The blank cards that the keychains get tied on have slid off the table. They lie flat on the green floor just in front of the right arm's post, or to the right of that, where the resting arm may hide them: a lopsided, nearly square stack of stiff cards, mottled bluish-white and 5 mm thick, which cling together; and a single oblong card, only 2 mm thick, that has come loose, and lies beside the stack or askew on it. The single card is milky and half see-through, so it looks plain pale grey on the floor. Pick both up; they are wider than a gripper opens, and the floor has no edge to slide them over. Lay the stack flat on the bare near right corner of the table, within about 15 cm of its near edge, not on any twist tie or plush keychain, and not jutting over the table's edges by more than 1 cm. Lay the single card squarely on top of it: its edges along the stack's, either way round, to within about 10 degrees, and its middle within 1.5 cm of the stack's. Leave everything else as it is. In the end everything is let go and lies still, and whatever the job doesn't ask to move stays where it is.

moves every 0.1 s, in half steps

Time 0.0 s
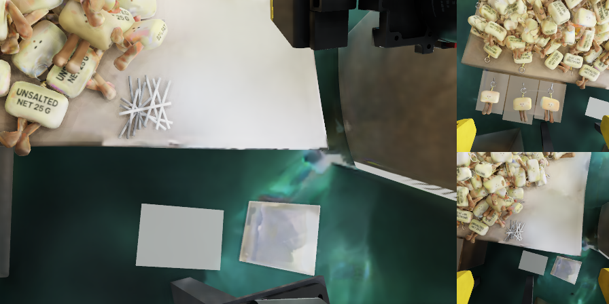C572 R539568293488588546598502522094 L427569269489589544597500524094

R518526491495514503500 L530526492497504495487
R536552479491528507500 L559552485491508493487
R564588463486550510490 L604586471486512488471
R579600458488566514490 L627598465484512485478
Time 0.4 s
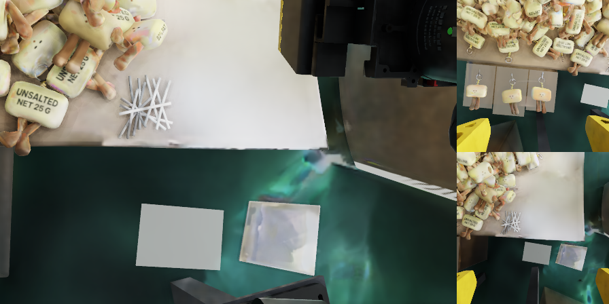C572 R545580288492592539600506506088 L439580266496593537599498515067

R588608457488576514488 L636608460484510483467
R589610461490578515493 L633610464485506481477
R591612463488578512490 L632614468485504479467
R591614463488578512493 L632614474485502479478
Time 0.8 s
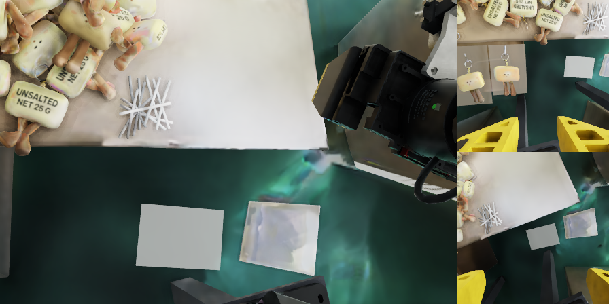C572 R560600278499596528592512464074 L463601258509597524600490503024

R593616464488578512491 L625622477485500479478
R595622462488578510494 L618630482487500478489
R598638456486578510495 L603648488487500478490
R601650451486576510500 L592660492488500476500
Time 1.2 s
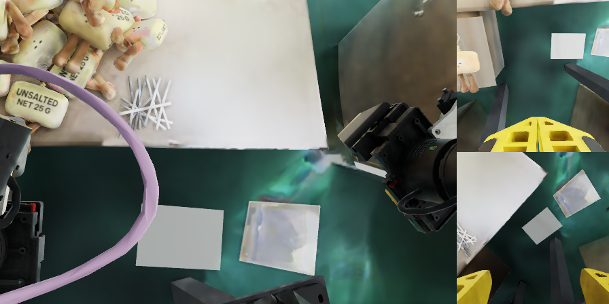C572 R574623269500599517568512427066 L480625251516598511599485497000

R604658445487574508500 L583666499490500476500
R610658446487572506500 L582666505492504474500
R611660450488568502500 L585666511496506473500
R614662455488564500500 L589666516499506469500
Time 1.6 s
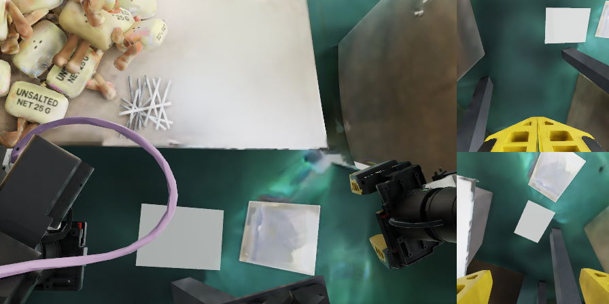C572 R588650257494600505533506406066 L488656245521598496598479496000

R612670467491554495500 L590666522505506470500
R611674475493544493500 L589666528507504471500
R619676492498534488500 L588668536512502474500
R626678499498528486500 L588668544516498476500
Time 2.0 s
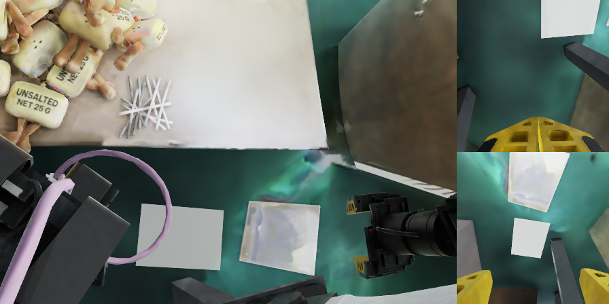C572 R601681251490600499510500400066 L496687242525596489596474494000

R620680498498522486500 L593668555517496478500
R608682492498520490500 L589668550517496482500
R596682482497516493500 L584668543512496486500
R585684475496512497500 L578670534507496491500
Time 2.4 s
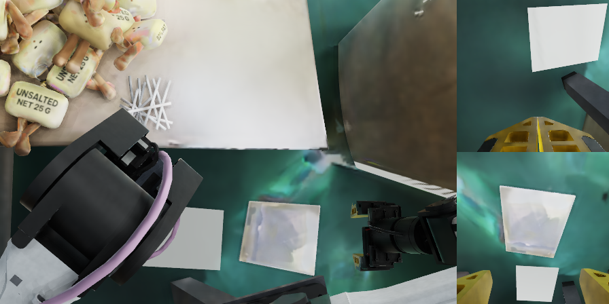C572 R619712250495600500499500400066 L509718249532595496594468491000

R561648475496506499500 L557636523503494494500
R534610477 L537602512498494498500
R507556483495498505500 L514552502496494501500
R496526489495496505500 L495528491493494505500
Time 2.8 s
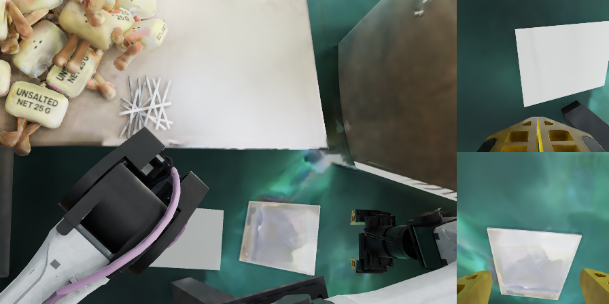C572 R628729248498600501496501400066 L517733253536593499593465491000

R481510491495496507500 L488514484493496507500
R476510488495498509500 L485512479493498507500
R476510488495498509500 L485512479493498507500
R476510488495498509500 L485512479493498507500
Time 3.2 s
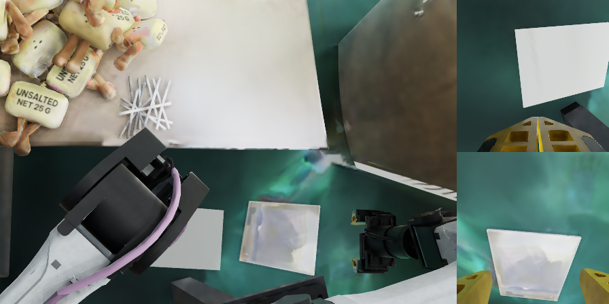C572 R628729248498600500496500400066 L517733253535594499593465492000

R477510490495498507500 L484512483493498505500
R483508493497498508500 L488508486495500505500
R488504496 L493504493
hold
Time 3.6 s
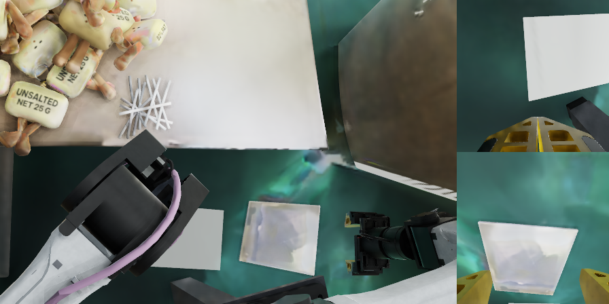C572 R625730246494600498497498400066 L515734250533594496594467494000

hold
L504500503
R504500501 L503498505
R504498501
hold
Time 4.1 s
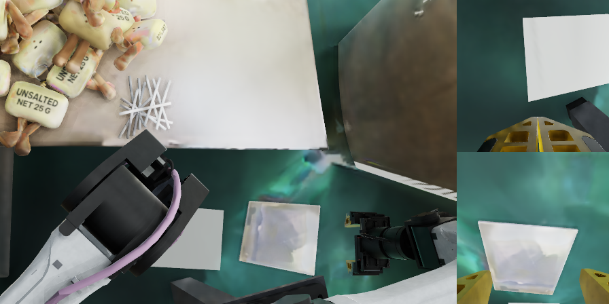C572 R625730246494600498498498400066 L515734251533594496594467494000

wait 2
R508514501 L512514504
R514526502 L521528509
R512554502 L517554507
R498572498 L503572496
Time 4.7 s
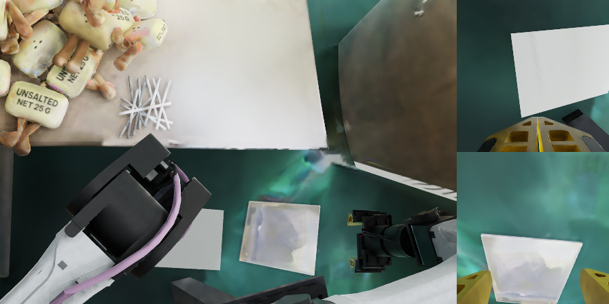C572 R629735248496600499498499400066 L519739254535594499593465492000

R487586494 L490578488
R483584493 L482572483495498503500
R489572494 L488558488
R496552497 L495542495
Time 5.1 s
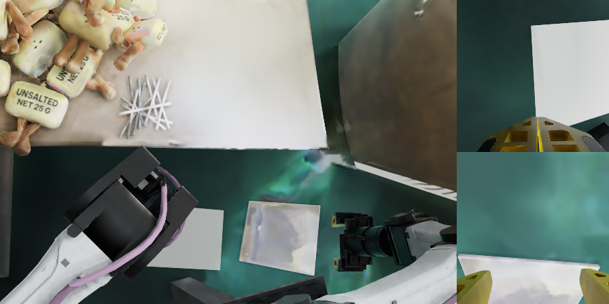C572 R627748247494600498498498400066 L517751252533594497594466492000

R500540498 L500534500
R500532498 L500528500
R499528496 L498526498
R493524495 L495524495
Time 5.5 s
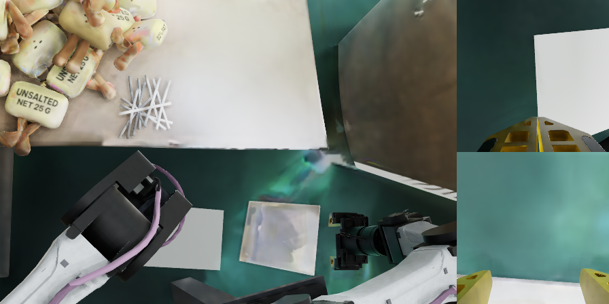C572 R628754247495600499498499400066 L518755253535594498593465492000

R491522495 L493522493
R493514495 L493516493
R495514495 L493514493
R497514495 L495514495
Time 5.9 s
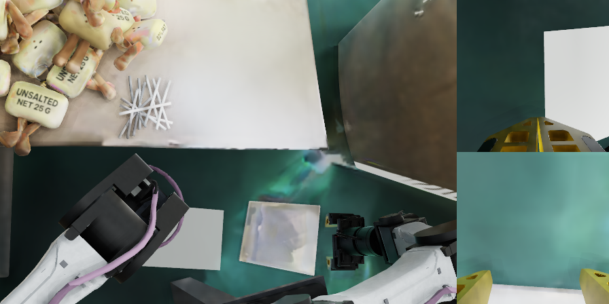C572 R627756247495600499498498400066 L518757252534594497594466492000

R499516496 L496518497
R495518495 L497518495
R493512495 L495514495
R492508497 L493508493
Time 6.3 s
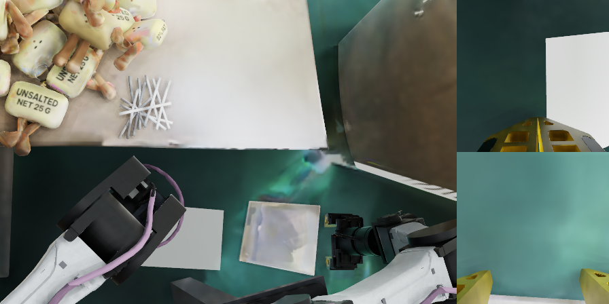C572 R627758247495600499498499400066 L518759253535594498593465492000

R494506497 L495506495
R494504497 L495504495
R494504497 L495504495
R494506497 L495504495
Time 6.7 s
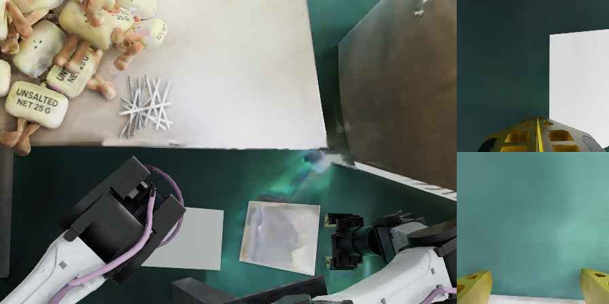C572 R627758247494600499498498400066 L518759252534594497594466493000

R494506497 L495504495
R494504497 L495504495
R494504497 L497504495
R494504497 L497504495
R494504497 L497504495
R494504497 L496504497
R494504497 L496502497
R494504497 L496502497
R494504497 L496504497
R494504497 L496504497
R492504497 L496502497
R492504497 L496502497
R492506497 L496506497
R492510497 L496510497
R494508497 L496508497
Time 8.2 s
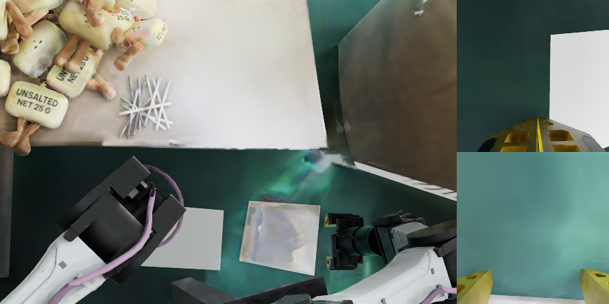C572 R627758247494600498498498400066 L518759252534594497594466493000

R492508497 L496508497
R492508497 L497508495
R492508497 L497508495
R494508497 L497508495
R492508497 L497508495
R492508497 L497508495
R492508497 L497508495
R494508497 L497508495
R492508497 L497508495
R492508497 L497508495
R492508497 L497508495
R492508497 L497508495
R492504497 L497508495
R492498497 L497508495
R480498499 L497508495
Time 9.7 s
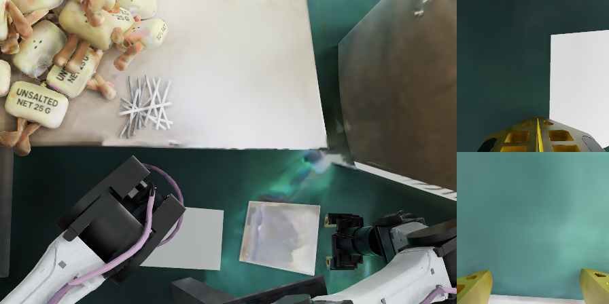C572 R627758247495600499498498400066 L518759252534594497594466494000

R467498501 L497508495
R453500503 L497508495
R436500506 L497508495
R428500507499500506500 L497508495
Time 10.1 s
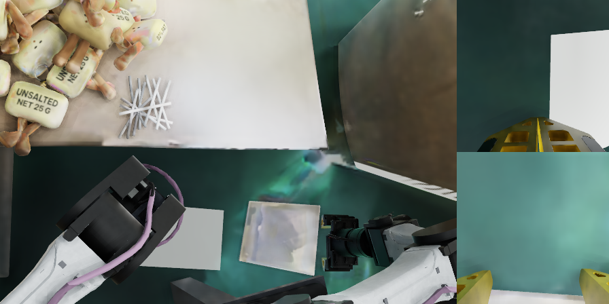C572 R624758246499600498498498400065 L518759252534594497594466494000

R429498513499498508500 L497508495
R443498514501500508500 L497508495
R445498514500498510500 L497508495
R439498513500498512500 L497508495
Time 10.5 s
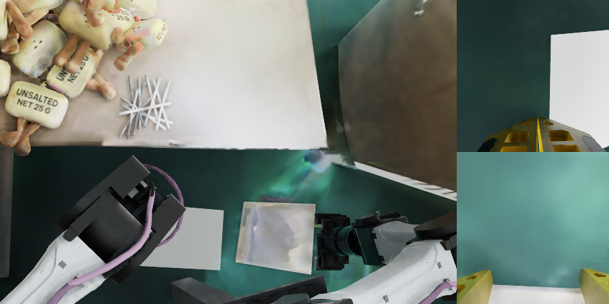C572 R621758247502600498498498400065 L518759252534594497594466494000

R435498514500498514500 L497508495
R433498512500498516500 L497508495
R436498510500498516500 L497508495
R438498509500496516500 L497508495
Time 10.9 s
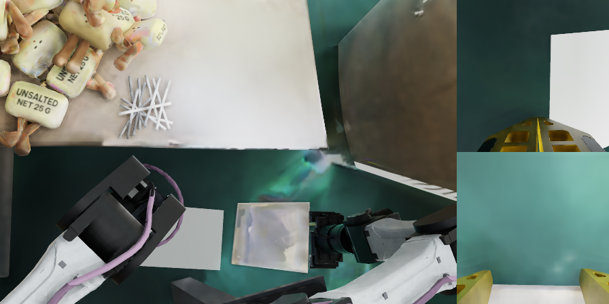C572 R618758248504600498498498400065 L518759252534594497594466494000

R440498509499496518500 L497508495
R438498507499492520500 L497508495
R437500502498490524500 L497508495
R439500503499490522500 L497508495
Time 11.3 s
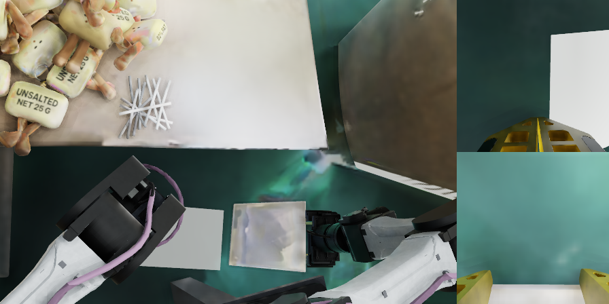C572 R616758248504600498498498400065 L518759252534594497594466494000

R443500501499490522500 L497508495
R443500501499492522500 L497508495
R443500501499492522500 L497508495
R443500501499492522500 L497508495
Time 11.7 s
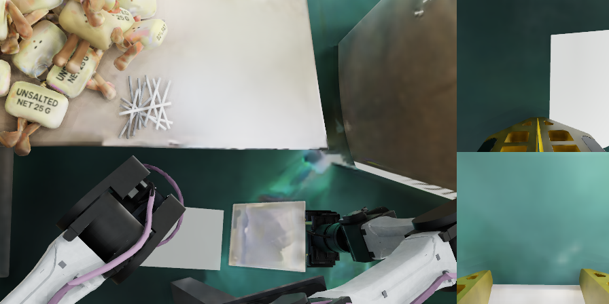C572 R616758249503600498500498400065 L518759252534594497594466494000

R443500501499494522500 L497508495
R445500500499494520500 L497508495
R460500498500496516500 L497508495
R472500496498500512500 L497508495
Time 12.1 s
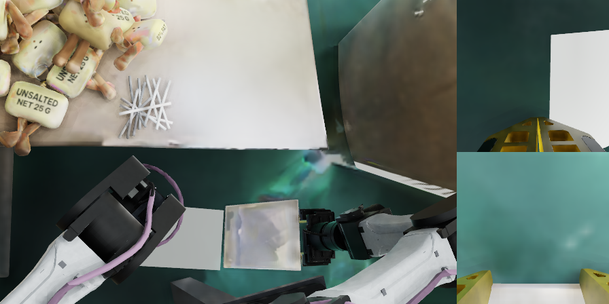C572 R612758249499600498503498400065 L518759252534594497594466494000

R473500494498500512500 L497508495
R475500494498502512500 L497508495
R483500495499502508500 L497508495
R495500495 L497508495
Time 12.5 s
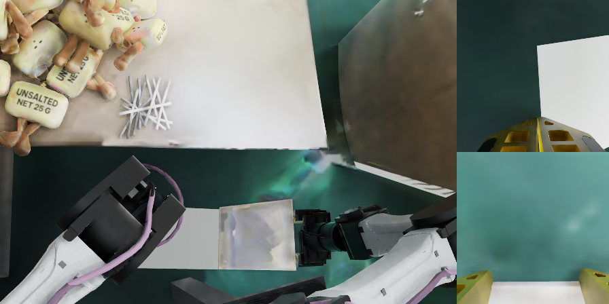C572 R609758249493600499503499400065 L518759252534594497594466494000

L497508495
L497508495
R496500497498498500500 L497508495
R490500498498496500500 L497508495
R484500498498492500500 L497508495
R478502497498492502500 L497508495
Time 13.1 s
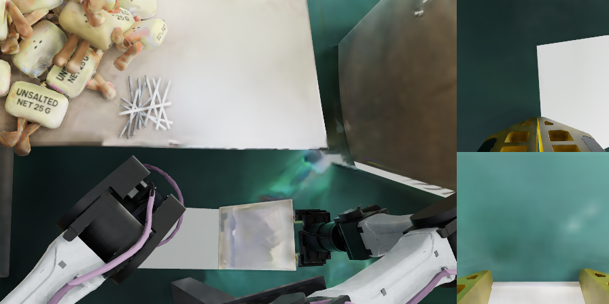C572 R609758249494600499503499400065 L518759252534594497594466494000

R475502494497490504500 L497508495
R475504494497490506500 L497508495
R475504494497490506500 L497508495
R475504494497490506500 L497508495
R477504494497490506500 L497508495
R475504494497490506500 L497508495
R475504494497492506500 L497508495
R477504494497492506500 L497508495
R477504494497492506500 L497508495
R477504494497492506500 L497508495
R477504494497492506500 L497508495
R475504494497492506500 L497508495
R475504494497492506500 L497508495
R477504494497492506500 L497508495
R477504494497492506500 L497508495
R477504494497492506500 L497508495
R471504493499488506500 L497508495
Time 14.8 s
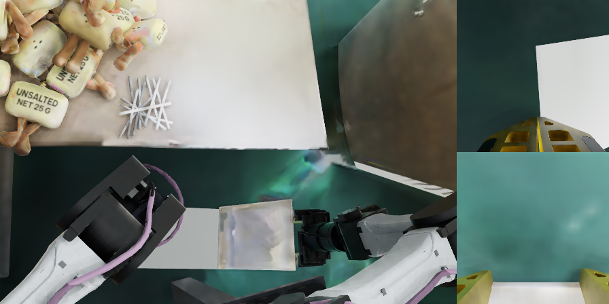C572 R609758249495600499504499400065 L518759252534594497594466494000

R467506493499484508500 L497508495
R458502496502482514500 L497508495
R450498496505482523500 L497508495
R450494498512484528500 L497508495
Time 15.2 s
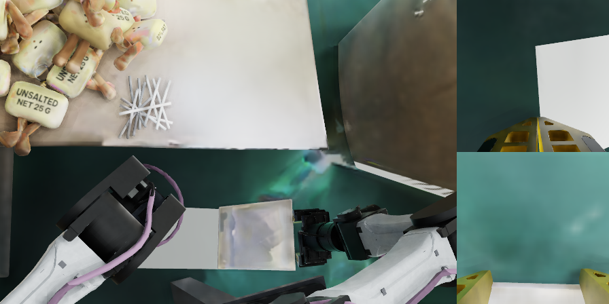C572 R609758249495600499507499400065 L518759252534594497594466494000

R449492502519486533500 L497508495
R447488504525492534500 L497508495
R448486506529498535500 L497508495
R461488506526512528500 L497508495
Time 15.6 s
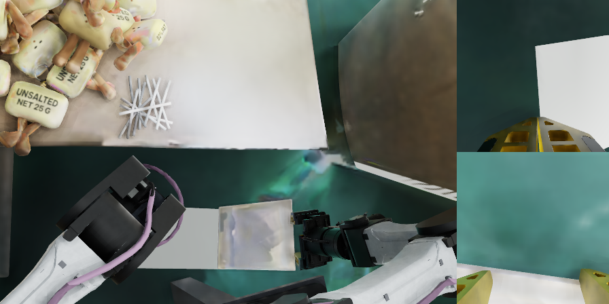C572 R607757249486599508512509401065 L518759252534594497594466494000

R460486508526522530500 L497508495
R464480511524528528500 L497508495
R466476511522530526500 L497508495
R458466510526518528500 L497508495
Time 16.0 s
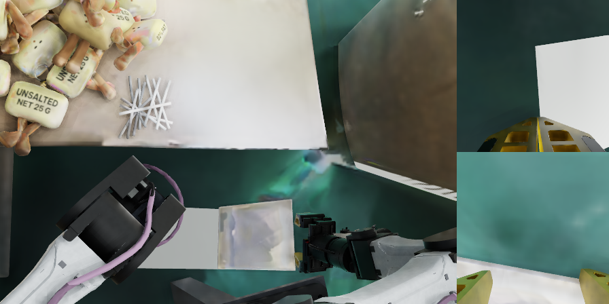C572 R608756249484597519504519402065 L518759252534594497594466494000

R448454508530508531500 L497508495
R434444506530494541500 L497508495
R421438502527484549500 L497508495
R463440502520470540500 L497508495
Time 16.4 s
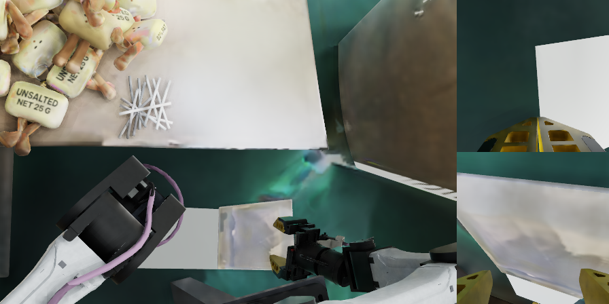C572 R590750248458586529498531405065 L518759252534594497594466494000

R516444504518462525500 L497508495
R565468510513460508500 L497508495
R584488517507462497500 L497508495
R567498510503474492500 L497508495
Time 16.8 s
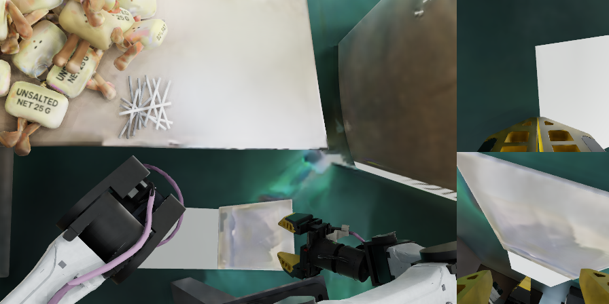C572 R595747249445580526511538408065 L518759252534594497594466494000

R546494505499482492500 L497508495
R531490499499490494500 L497508495
R541494498500494490500 L497508495
R550498502500496486500 L497508495
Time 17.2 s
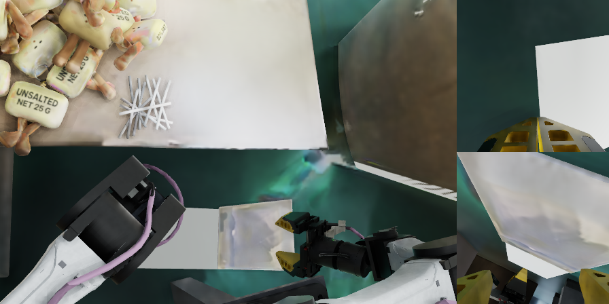C572 R593746249440577523513538409065 L518759252534594497594466494000

R558500503501498482500 L497508495
R556500505501498482500 L497508495
R548500505500500484500 L497508495
R544498505500500486500 L497508495
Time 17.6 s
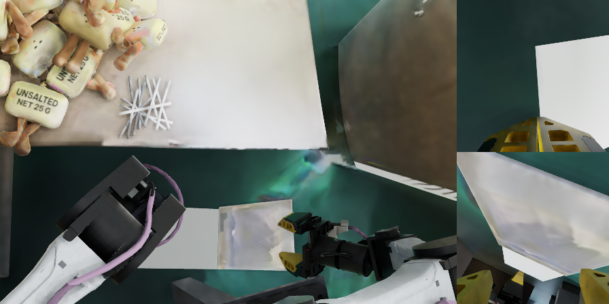C572 R595747249442579522516537409065 L518759252534594497594466494000

R540496506502500488500 L497508495
R533494507501500492500 L497508495
R525494506501500494500 L497508495
R512496504 L497508495
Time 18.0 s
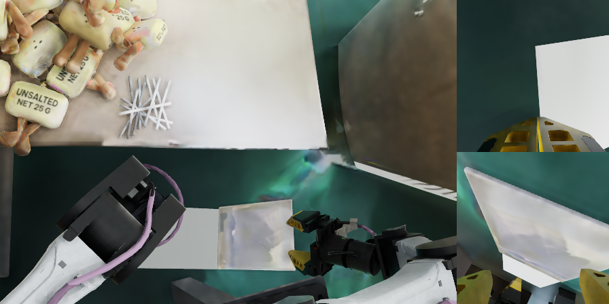C572 R600746250447582522518537409065 L518759252534594497594466494000

L497508495
R490500498 L497508495
R488500498 L497508495
R488500498 L497508495
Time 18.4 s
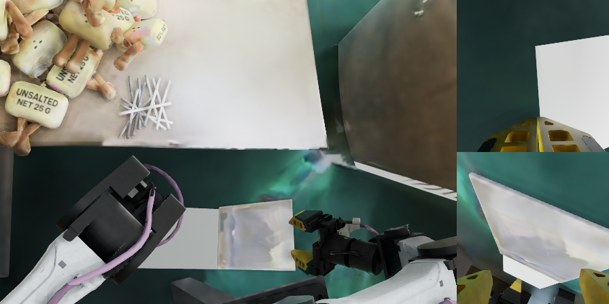C572 R601746250447582522519537409065 L518759252534594497594466494000

R488500498 L497508495
R490500498 L497508495
R494500499 L497508495
R496502499 L497508495
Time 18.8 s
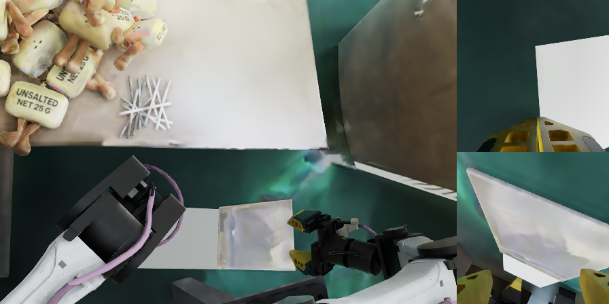C572 R600746250446581522518537409065 L518759252534594497594466494000

L497508495
L497508495
R494502499503486494500 L497508495
R494504499508470489500 L497508495
R494506499511444479506 L497508495
R508506503517426468506 L497508495
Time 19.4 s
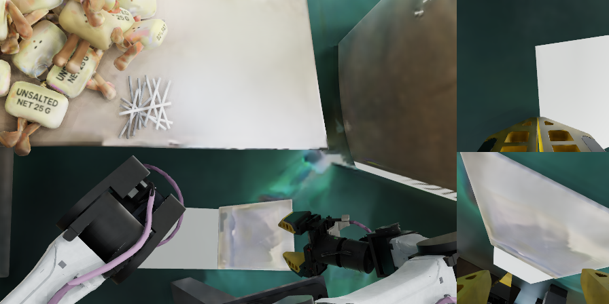C572 R595747249445582516531538413069 L518759252534594497594466494000

R521506505522412461507 L497508495
R532508505525408455500 L497508495
R538514506525406453506 L497508495
R534516505525406453500 L497508495
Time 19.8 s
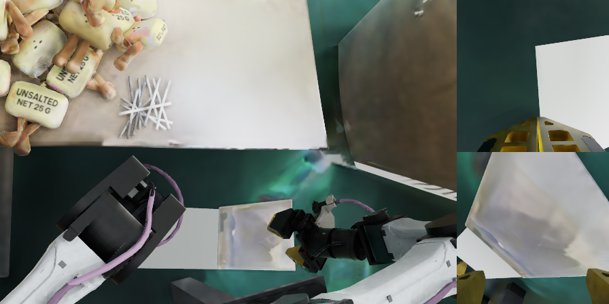C572 R593747248453588503569539439076 L518759252534594497594466494000

R535518507525404453506 L497508495
R535518509526404451500 L497508495
R541524512526404449506 L497508495
R544528517524404447500 L497508495
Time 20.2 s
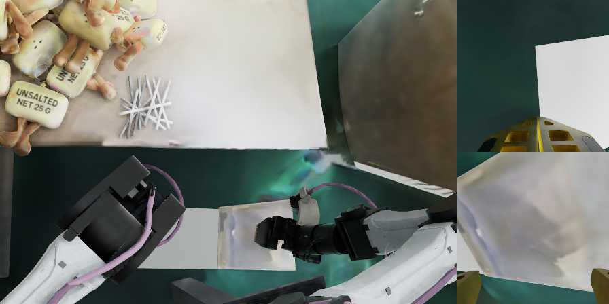C572 R591749248469595496594530481083 L518759252534594497594466494000

R547536521518432452500 L497508495
R545542523508458459500 L497508495
R538542518505480470500 L497508495
R515540506503490482500 L497508495
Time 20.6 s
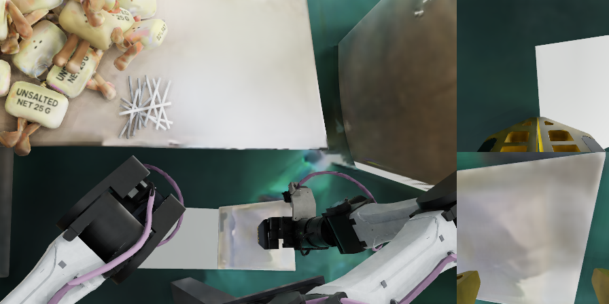C572 R597752251487599496599513502084 L518759252534594497594466494000

R493534493501494492500 L497508495
R485528490 L497508495
R487522492 L497508495
R491516495 L497508495
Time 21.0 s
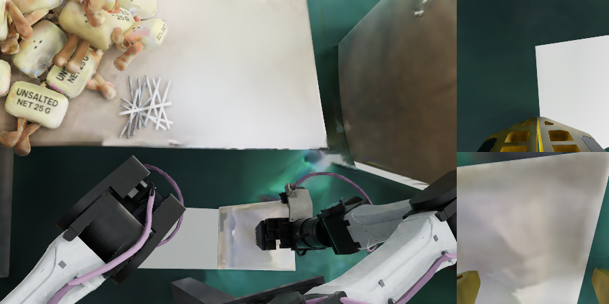C572 R598755251489599496599511504084 L518759252534594497594466494000

R493514495 L497508495
R491514495 L497508495
R491512495 L497508495
R491508495 L497508495
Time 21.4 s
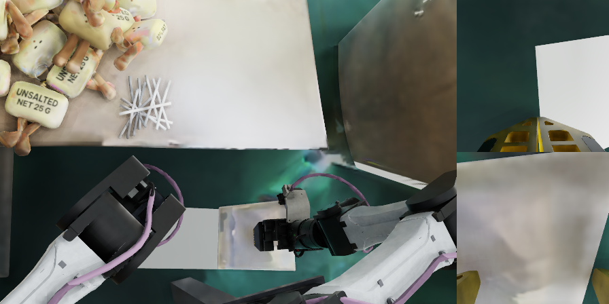C572 R597757250490599496599510505084 L518759252534594497594466494000

R496504499 L497508495
L497508495
L497508495
L497508495
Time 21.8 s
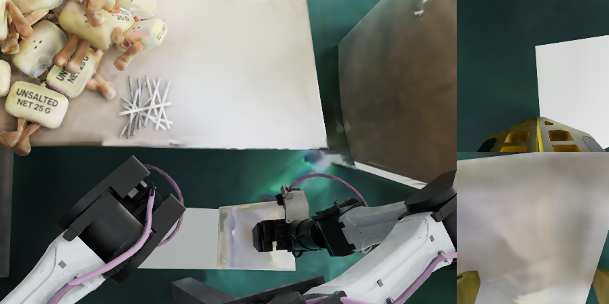C572 R597757250490599496599510505084 L518759252534594497594466494000

L497508495
L497508495
L497508495
R494500499 L497508495
R486500498500500502500 L497508495
R484500498499500504500 L497508495
R484502496 L497508495
R486504496 L497508495
R486506496 L497508495
